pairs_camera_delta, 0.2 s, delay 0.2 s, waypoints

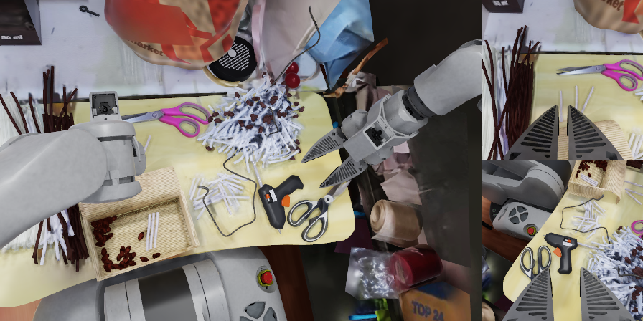R 159 21 780, -51 45 73, -59 -80 9, 54. L -247 -10 725, -30 -2 95, 95 -11 29, 16. Camera 799, 26 -28 -93

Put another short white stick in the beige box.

R: position x=+0 y=+0 z=+0 rotation rx=+0.1 ry=+0.0 rz=+0.2 grip=+1 | L: position x=-15 y=+2 z=+34 rotation rx=-0.2 ry=+0.0 rz=-0.4 grip=+1
